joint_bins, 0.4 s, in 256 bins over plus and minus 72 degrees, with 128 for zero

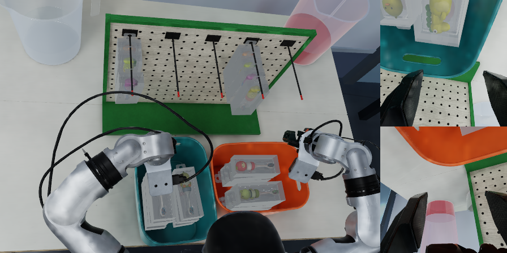R joints -121 -88 96 13 -13 -57 70, 315 -263 212, 43 -15 -89, 33 94 0, 60. L joints -102 65 -64 -6 -8 -29 -91, 275 98 198, 22 -6 -97, -14 99 -10, 61. Camera 8 211 978, 39 -24 -89, -7 -97 23

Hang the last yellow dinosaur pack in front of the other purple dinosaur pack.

128 128 128 128 128 128 128 187 114 124 115 119 118 138 129 187
